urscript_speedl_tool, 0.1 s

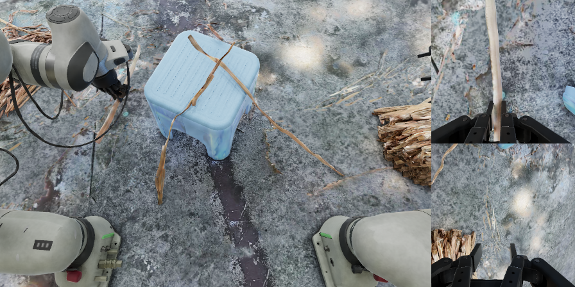R 444 471 343, -3 87 49, -27 -48 83, 45. L -330 781 448, 0 100 0, 95 0 -30, 13. Camera 877, 0 94 34, 100 0 0

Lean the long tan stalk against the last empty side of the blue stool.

speedl(in_tool([0.000, 0.000, 0.000, 0.00, 0.00, 0.00]), a=5) # right
rq_move(125) # right
speedl(in_tool([0.030, -0.004, -0.031, -0.15, 0.06, 0.28]), a=5) # left
rq_move(254) # left
